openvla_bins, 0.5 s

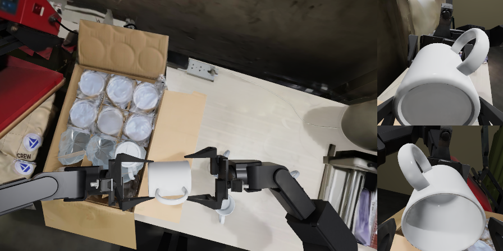R 1 128 632, -98 0 -18, 0 -100 -1, 99. L -94 129 612, 98 -2 18, 4 99 -13, 81. Camera 1127, 0 -14 -99

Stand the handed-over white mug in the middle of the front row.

117 129 126 128 128 128 254 128 128 128 128 128 128 174
